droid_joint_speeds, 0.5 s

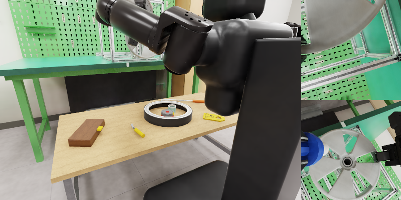R joints -86 -86 67 -153 -50 40 -9, 444 -150 145, 86 50 -8, 31 -40 86, 26. L joints -120 33 -104 -84 -69 -25 -49, 704 141 218, 98 4 -18, 1 96 29, 14. Camera -348 493 120, 85 -42 -33, -44 -90 0

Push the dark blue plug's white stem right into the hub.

[0.00, 0.00, 0.00, 0.00, 0.00, 0.00, 0.00, 0.90, 0.00, -0.01, 0.00, 0.02, 0.00, 0.00, 0.02, 1.00]
